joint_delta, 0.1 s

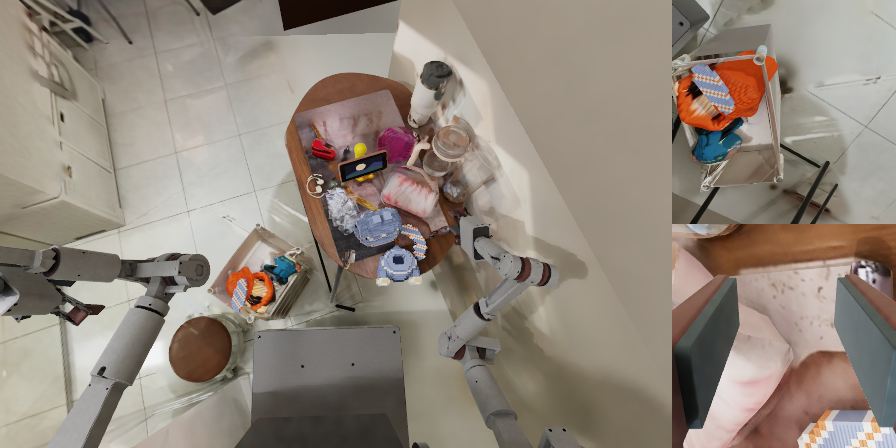R joints 128 -89 -76 -114 -3 119 67, 526 -379 85, 53 -4 -85, -84 -14 -52, 37. L joints -157 -102 70 -116 94 157 -47, 335 471 286, -1 0 -100, 66 75 0, 78. Camera 284 -37 958, 27 -1 -96, -3 -100 0

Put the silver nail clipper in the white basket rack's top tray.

R534508482529483539496501
